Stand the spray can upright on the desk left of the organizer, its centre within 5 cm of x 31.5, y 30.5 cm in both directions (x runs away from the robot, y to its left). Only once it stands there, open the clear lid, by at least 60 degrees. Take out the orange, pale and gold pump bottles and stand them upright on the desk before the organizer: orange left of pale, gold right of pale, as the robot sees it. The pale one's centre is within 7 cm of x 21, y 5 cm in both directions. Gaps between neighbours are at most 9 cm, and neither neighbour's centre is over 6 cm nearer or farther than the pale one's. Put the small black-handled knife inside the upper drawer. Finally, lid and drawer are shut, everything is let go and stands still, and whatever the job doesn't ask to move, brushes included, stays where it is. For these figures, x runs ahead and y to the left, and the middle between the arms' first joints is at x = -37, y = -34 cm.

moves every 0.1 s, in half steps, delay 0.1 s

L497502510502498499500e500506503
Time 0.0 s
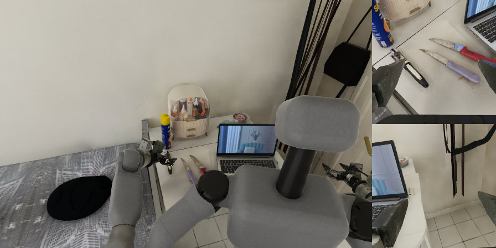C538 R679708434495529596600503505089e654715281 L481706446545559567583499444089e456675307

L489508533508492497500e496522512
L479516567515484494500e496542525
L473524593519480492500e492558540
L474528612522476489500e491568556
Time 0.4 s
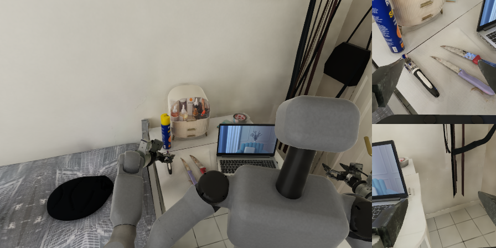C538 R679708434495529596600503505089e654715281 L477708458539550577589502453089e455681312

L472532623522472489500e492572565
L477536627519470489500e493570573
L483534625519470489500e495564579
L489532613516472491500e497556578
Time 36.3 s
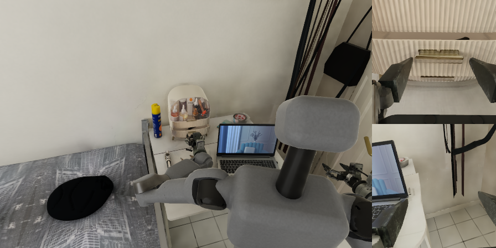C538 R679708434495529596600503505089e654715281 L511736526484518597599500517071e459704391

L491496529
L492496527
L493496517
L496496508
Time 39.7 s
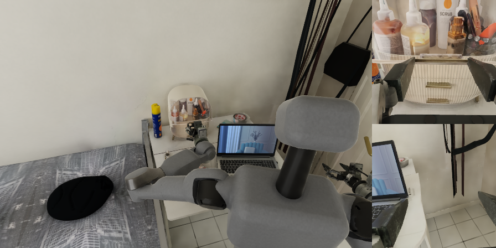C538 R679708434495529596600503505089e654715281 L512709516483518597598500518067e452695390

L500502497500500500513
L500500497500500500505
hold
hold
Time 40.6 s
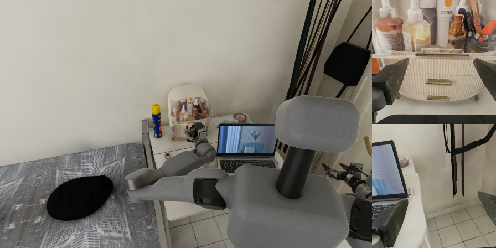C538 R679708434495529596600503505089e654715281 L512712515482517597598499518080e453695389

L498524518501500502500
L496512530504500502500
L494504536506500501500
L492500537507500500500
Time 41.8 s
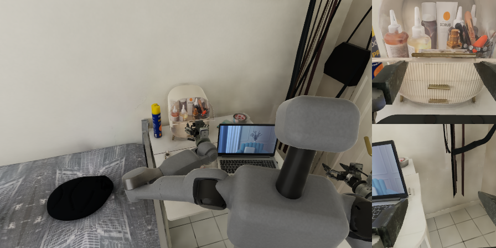C538 R679708434495529596600503505089e654715281 L513697508482515597598501518080e450691389

L506380481
L505382489
L501384502
L498384511
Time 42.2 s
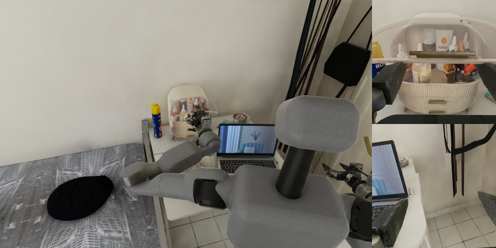C538 R679708434495529596600503505089e654715281 L514676506482515597598500518080e450687393

L495390528
L493394539
L490418541
L488436538
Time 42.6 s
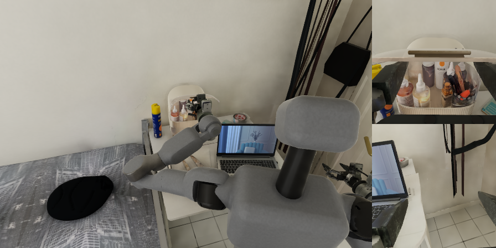C538 R679708434495529596600503505089e654715281 L514660511483514598598500517080e452685399

L492466523e499476516
L496484508e492478503
L500496503
hold
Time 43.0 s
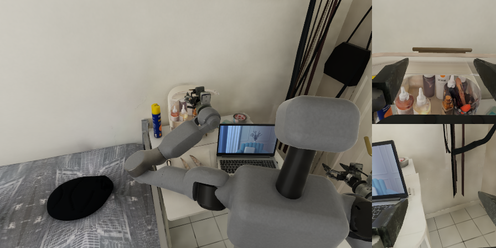C538 R679708434495529596600503505089e654715281 L513653515482513598598500518080e453682403

hold
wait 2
L501520509497502500500e494494495
L499574530492502499500e484482484
L483640549484502499500e474470474
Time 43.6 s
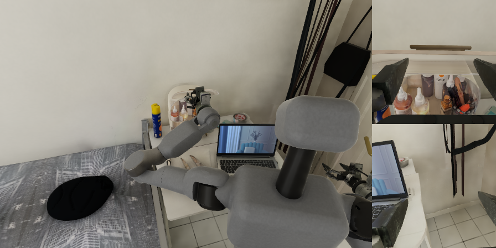C538 R679708434495529596600503505089e654715281 L513658517484514598599498516080e452680401

L458684555480500499500e468462466
L428690544483496500500e469460463
L421664527487496502500e474464467
L436608511491496504500e484476477
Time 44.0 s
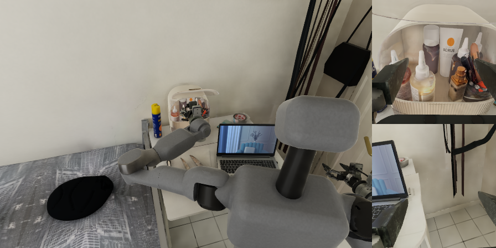C538 R679708434495529596600503505089e654715281 L502693526484525596599498517080e447674396

L471544504e494490492
L496508501
hold
hold
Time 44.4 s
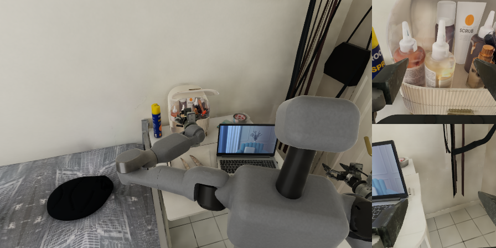C538 R679708434495529596600503505089e654715281 L499699527483527595598500518080e445671394

hold
L500500500500500500460
L500500500500500500460
L500500500500500500468
L500500500500500500487
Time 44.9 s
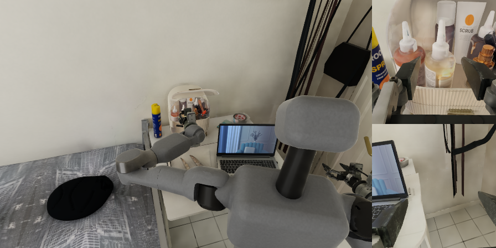C538 R679708434495529596600503505089e654715281 L499699527483527595598500518047e445671394

hold
hold
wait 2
L499504516
L496510530
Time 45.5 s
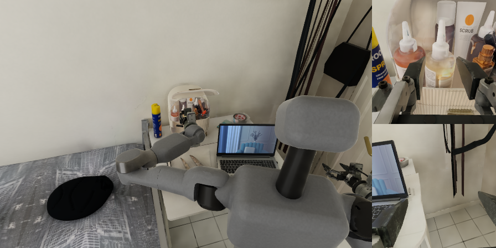C538 R679708434495529596600503505089e654715281 L499699528483526595598500518040e446672395

L493514539
L490514541
L489512540
L489512537
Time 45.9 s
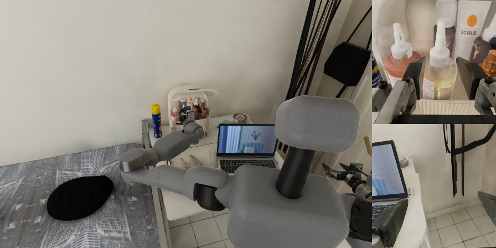C538 R679708434495529596600503505089e654715281 L497701536483526595598500518040e448674398

L493508522
L497502507
L500500500500500500475
L503502500500502500475
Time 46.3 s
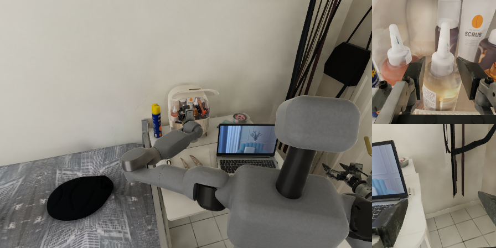C538 R679708434495529596600503505089e654715281 L496702538483526595598500518036e449675399

L503502500500502500482
L499502498500500500490
L497502500500500500490
L499502498500500500490
L503494498507500503490
L507486495514500502490
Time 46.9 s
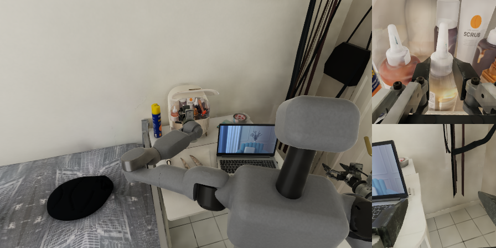C538 R679708434495529596600503505089e654715281 L497702538483524596598500517025e449676399

L511486492524500503490
L515488490531500505490
L518496487528500505490
L516492491525500504490
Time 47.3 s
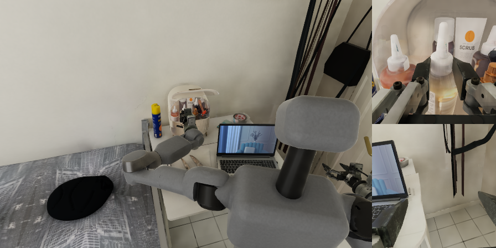C538 R679708434495529596600503505089e654715281 L499699536483504598598500517025e449678399

L512474489520500503490
L511466485514500502490
L512456482511500502490
L511460480
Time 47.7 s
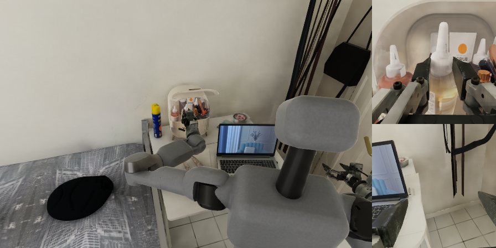C538 R679708434495529596600503505089e654715281 L501693533482493598598500518025e450680398

L509460479
L511454477
L511446467498502497490
L516442457495502496490
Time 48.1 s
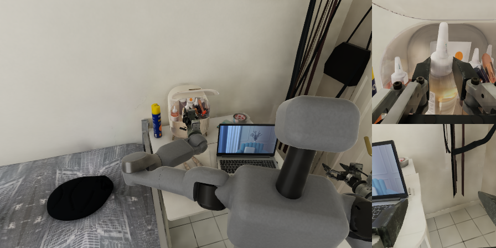C538 R679708434495529596600503505089e654715281 L503688528482496598598501518025e448676396

L520432442498500497490
L527436431495502496490
L524442441
L519442454
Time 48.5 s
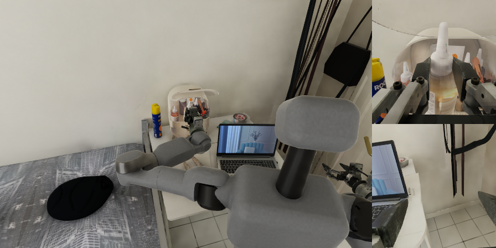C538 R679708434495529596600503505089e654715281 L506678516482500598598500518025e444671392

L511468475
L506482491
L500490500
L498490501
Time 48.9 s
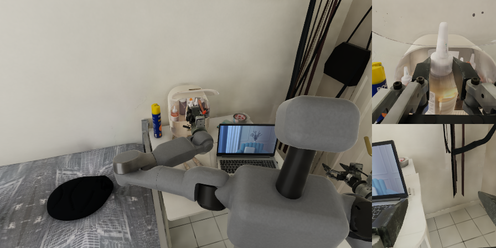C538 R679708434495529596600503505089e654715281 L507675513483500599599500517025e443669391

L498490501
L498490501
L500494500
hold
hold
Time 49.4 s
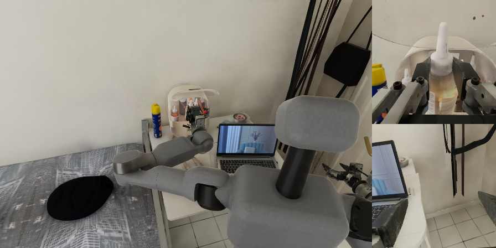C538 R679708434495529596600503505089e654715281 L507674513483499599599500517025e444670391

hold
L502530506496500501490e504510502
L506614518484502499490e511534505
L505716521469504495490e517562500
L498778504462504495490e519578489
L489766481465502495490e517574478
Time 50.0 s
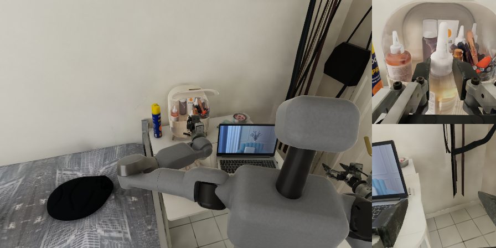C538 R679708434495529596600503505089e654715281 L509701516486512598599499514025e446677391

L486690473474500499490e512550479
L490582485488500501490e505522489
L497514500
hold
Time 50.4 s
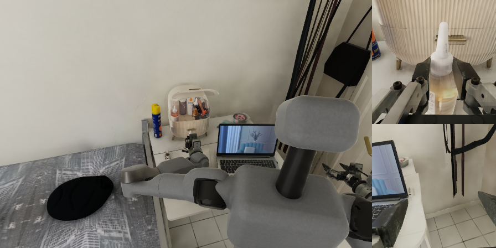C538 R679708434495529596600503505089e654715281 L507732513487526596599500514025e448686389

L502504499
L502504499
L502504499
L502504499
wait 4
L500506500
L500510500
L499512498
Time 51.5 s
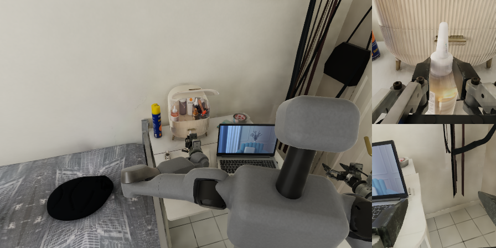C538 R679708434495529596600503505089e654715281 L508733513487527596599500514025e448687389

L499512498
L500508500
hold
L502502499500500500516
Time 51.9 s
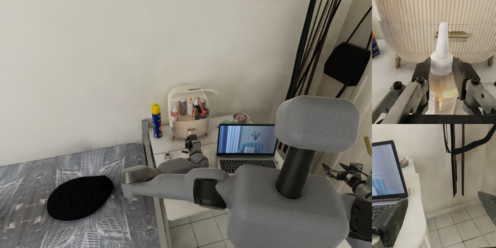C538 R679708434495529596600503505089e654715281 L507734513487527595599500514025e448687389

L502500499500500500516
L500502500500500500512
L499502498500500500505
hold
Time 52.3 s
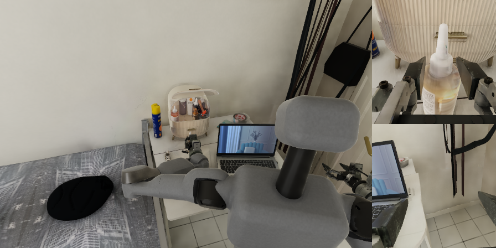C538 R679708434495529596600503505089e654715281 L507734513487526596599500514039e448687389

hold
hold
L500478497
L501456494
L501422492
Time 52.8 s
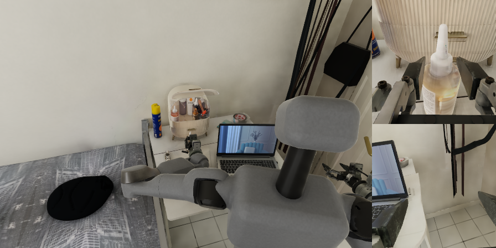C538 R679708434495529596600503505089e654715281 L508731512487527595599501514040e447685388

L503404490
L504410492
L505428494
L502462496
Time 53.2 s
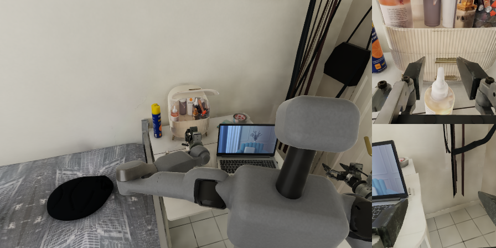C538 R679708434495529596600503505089e654715281 L508717510487527595599500514040e445680387

L503482500
hold
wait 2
L505488514e505508507
L522468548503506500500e516528518
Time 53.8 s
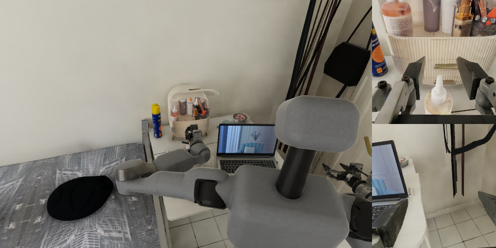C538 R679708434495529596600503505089e654715281 L509713510487527595599501513040e446680389

L535446583506512501500e529546531
L532436597503512500500e538552539
L523440587500508497500e541548540
L510458559499504496500e530532528
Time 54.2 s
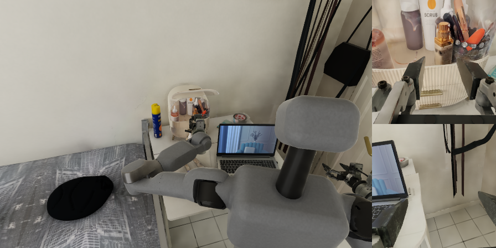C538 R679708434495529596600503505089e654715281 L517703527496526596600501504040e450687394

L500484527e513512511
L496496508
hold
hold
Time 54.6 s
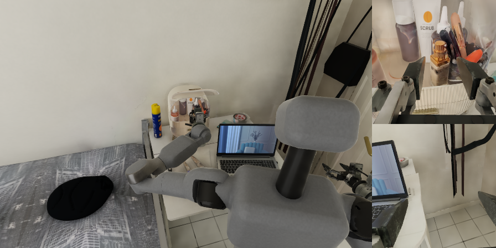C538 R679708434495529596600503505089e654715281 L517701530496526596600500504040e453690396

hold
L501504519500500500489
L499508537500500500489
L498514546500500500492
L495516545
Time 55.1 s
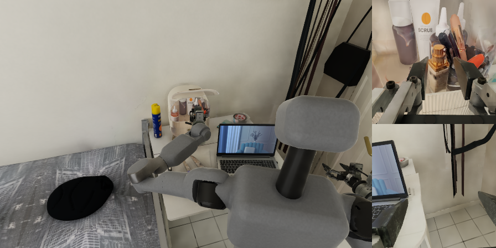C538 R679708434495529596600503505089e654715281 L517702536497526596600499503030e456692399

L497516544
L497516541
L497510524
L497506507
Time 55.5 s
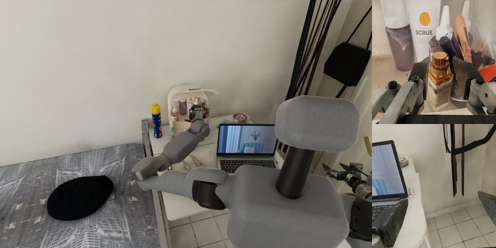C538 R679708434495529596600503505089e654715281 L516704543497526596600499504030e459693403

L501502502500500500478
L503502500500500500478
L503502500500500500485
L502502499501500502491
